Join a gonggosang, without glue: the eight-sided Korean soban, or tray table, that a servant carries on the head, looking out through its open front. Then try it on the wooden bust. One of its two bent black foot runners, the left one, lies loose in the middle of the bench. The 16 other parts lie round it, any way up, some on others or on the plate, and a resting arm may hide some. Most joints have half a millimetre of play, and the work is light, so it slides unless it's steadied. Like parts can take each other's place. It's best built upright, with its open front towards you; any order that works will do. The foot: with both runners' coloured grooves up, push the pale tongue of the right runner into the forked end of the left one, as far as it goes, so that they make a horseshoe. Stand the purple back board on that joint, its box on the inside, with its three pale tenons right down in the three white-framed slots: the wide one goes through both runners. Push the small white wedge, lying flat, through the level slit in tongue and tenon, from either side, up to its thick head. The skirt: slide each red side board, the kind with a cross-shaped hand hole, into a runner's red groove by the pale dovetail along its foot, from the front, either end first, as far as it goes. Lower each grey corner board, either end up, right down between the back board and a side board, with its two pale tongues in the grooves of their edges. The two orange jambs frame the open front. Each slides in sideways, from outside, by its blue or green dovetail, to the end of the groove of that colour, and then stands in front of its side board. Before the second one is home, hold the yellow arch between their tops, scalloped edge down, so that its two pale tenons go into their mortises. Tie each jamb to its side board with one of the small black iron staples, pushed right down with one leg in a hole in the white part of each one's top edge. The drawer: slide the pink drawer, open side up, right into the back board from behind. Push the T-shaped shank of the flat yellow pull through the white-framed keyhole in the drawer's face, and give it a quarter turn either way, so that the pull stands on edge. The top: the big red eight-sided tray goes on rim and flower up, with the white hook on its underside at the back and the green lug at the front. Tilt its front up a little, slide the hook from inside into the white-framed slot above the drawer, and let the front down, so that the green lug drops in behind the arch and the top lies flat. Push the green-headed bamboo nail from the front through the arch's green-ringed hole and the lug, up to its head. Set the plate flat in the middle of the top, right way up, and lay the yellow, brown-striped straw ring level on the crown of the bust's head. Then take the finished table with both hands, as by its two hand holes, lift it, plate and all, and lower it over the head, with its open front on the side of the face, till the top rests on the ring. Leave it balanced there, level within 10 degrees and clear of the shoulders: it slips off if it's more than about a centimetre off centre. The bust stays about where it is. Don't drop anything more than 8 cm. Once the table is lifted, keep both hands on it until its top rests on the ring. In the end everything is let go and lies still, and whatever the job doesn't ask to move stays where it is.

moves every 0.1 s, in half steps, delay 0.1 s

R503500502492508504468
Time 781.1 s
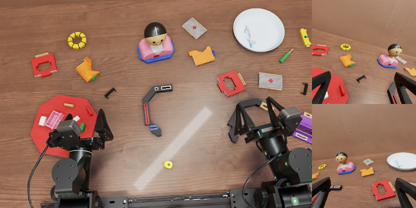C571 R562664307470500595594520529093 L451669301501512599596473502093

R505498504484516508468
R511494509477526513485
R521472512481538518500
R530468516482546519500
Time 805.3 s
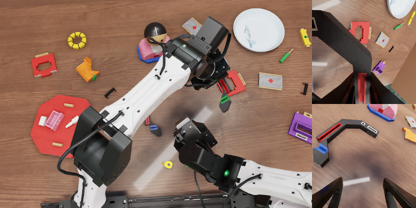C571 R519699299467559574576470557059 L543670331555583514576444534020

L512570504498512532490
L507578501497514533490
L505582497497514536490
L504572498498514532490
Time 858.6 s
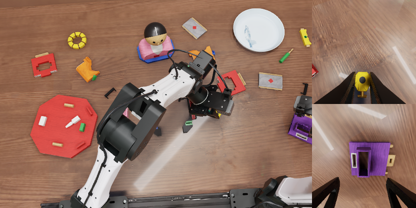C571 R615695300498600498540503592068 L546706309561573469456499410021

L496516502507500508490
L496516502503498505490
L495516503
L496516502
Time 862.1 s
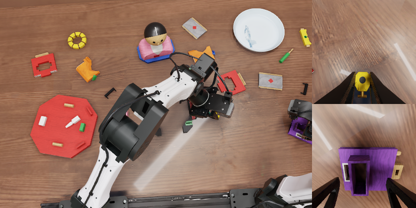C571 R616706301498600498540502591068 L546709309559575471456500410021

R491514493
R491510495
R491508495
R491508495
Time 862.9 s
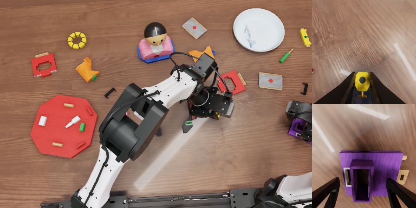C571 R615708301497600497541504591068 L546709309559575471456500410021

hold
hold
hold
R500500500500498500460
R500500500500498500460
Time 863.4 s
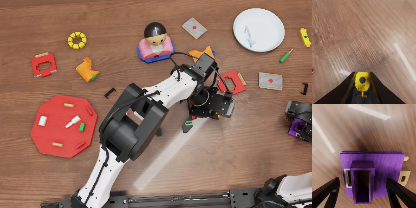C571 R614708301497600497541504591058 L546709309559575471456500410021

R500500500500498500460
R500500500500498500471
R500500500500498500474
R500500500500500500474
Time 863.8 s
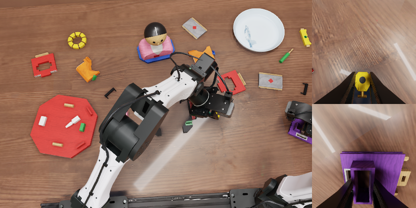C571 R614708301497600497541504591027 L546709309559576471456500410021

R500500500500500500474
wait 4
L500500500501500498520
L500500500501500498520
L501500498500500500516
hold
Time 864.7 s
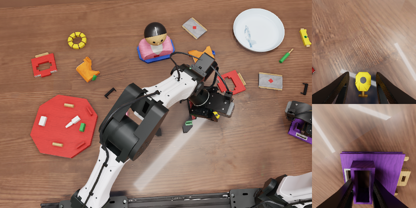C571 R614708301497600497541504591027 L546709310559576472456500410040

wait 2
R508472509505500497490 L498472516504498495500
R517444521508500493490 L495446535509496492500
R517426521509500492490 L489438537509498492500
R522414527514500488490 L487428536510500490500
R522430527514500488490 L481420536512500489500
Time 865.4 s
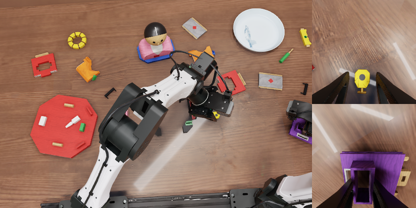C571 R614704300495600495541506591027 L544708310558576471457498410040

R520450523513500490490 L481412533513500487500
R516466518509500492490 L480420528504490488540
R515468517509500492490 L480434522497478490540
R503462522513508503490 L475438519487468490532
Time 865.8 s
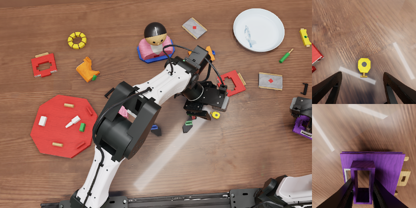C571 R615701301497600497541504591027 L540704313558577472459498409070

R489456527518516512490 L470438515479460491513
R468454534524524521490 L467432519476454491506
R450454537526532528490 L467426522475452490500
R432462531521536535490 L467424522475452490500
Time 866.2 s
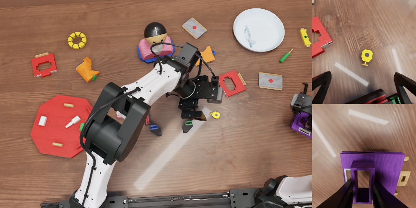C571 R611698303490599501545503589027 L536700315562575477478488403092

R420470523517540536490 L465424521475452490500
R434480516512530530490 L475436516482466491500
R428480520514532531490 L475436516482466491500
R421478529515534532490 L471436518480464489500
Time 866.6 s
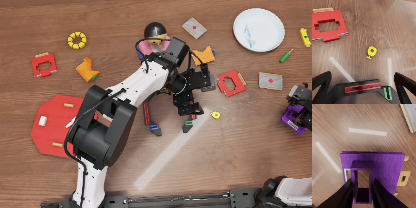C571 R603694306477597511558505581027 L531695319566573483500477403092

R430478526513530528490 L473440514485470490500
R426476528513530528490 L470438515485468490500
R420476526514532531490 L467438509482468491500
R420476523511530532490 L468440508483470492500
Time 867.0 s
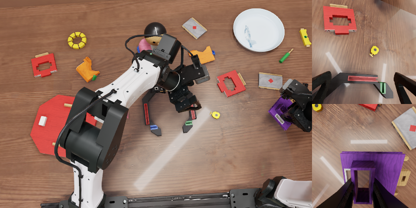C571 R593692310468592520566507574027 L527691321568572487516468407092

R420474523509530533490 L464440513485468493500
R415474527508532535490 L462444513484466495500
R414476521507530533490 L459446513485466496500
R413474520505532535490 L461438523488466496500
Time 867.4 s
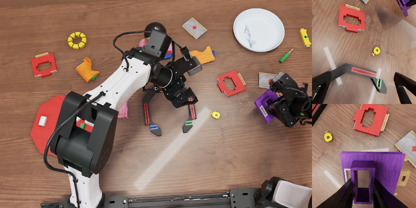C571 R581689314460586531573510567027 L522686324570571492531460414092

R411474522504532537490 L465428528489466494500
R413476520503532538490 L468422534493468492500
R411478519500534538490 L466418537496466492500
R412480517499536537490 L466414537496464492500
